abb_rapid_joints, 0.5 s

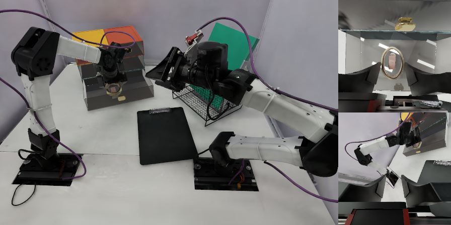R joints 55 31 40 -16 1 49, 128 -71 297, 57 81 -12, 49 -46 -74, 50. L joints -28 107 72 -22 -33 -41, 419 173 75, 66 27 -70, 39 -92 1, 73. Camera -437 -137 637, 76 3 -65, 4 -100 0
T_ROB_R: MoveAbsJ [55.5,30.9,39.5,-15.7,0.8,48.9], vmax, fine, tool0;
T_ROB_R: g_MoveTo 50.0;
T_ROB_L: MoveAbsJ [-28.0,106.6,72.0,-22.4,-33.0,-41.1], vmax, fine, tool0;
T_ROB_L: g_MoveTo 72.8;

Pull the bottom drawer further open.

T_ROB_R: g_MoveTo 48.9;
T_ROB_L: MoveAbsJ [-27.7,110.4,67.8,-14.6,-32.2,-40.4], vmax, fine, tool0;
T_ROB_L: g_MoveTo 31.7;
